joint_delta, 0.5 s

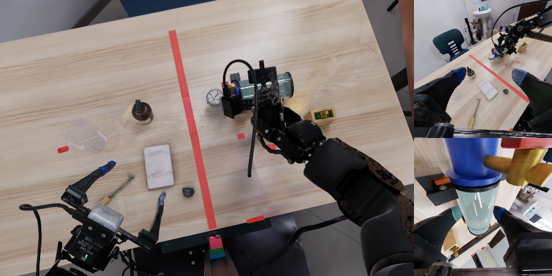R joints 34 22 -56 55 -22 26 -42, 391 -180 54, 54 -23 -81, 83 -1 56, 60. L joints 47 -38 -9 121 -14 -24 -11, 215 119 236, 74 -63 -25, -67 -72 -16, 93. Camera 148 15 779, 21 -5 -98, -21 -98 1

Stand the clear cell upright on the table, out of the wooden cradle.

R499501502507501499497460
